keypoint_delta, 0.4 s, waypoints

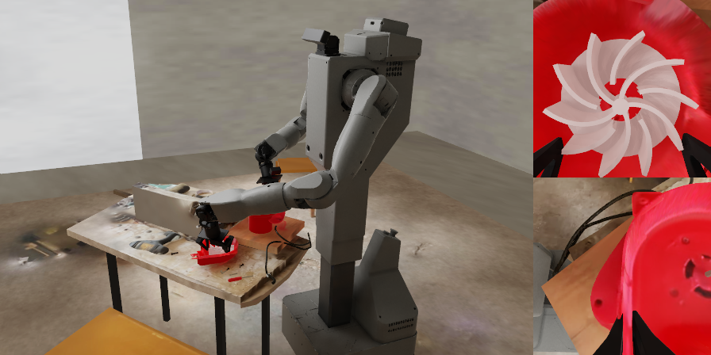R 32 787 1903, 23 75 -62, -94 -1 -35, 7. L -193 914 1671, 12 95 29, 91 1 -42, 89. Camera 949, 0 34 94, 100 0 0

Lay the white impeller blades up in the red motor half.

R499501500495498498509498503 L503498504503500500493500500
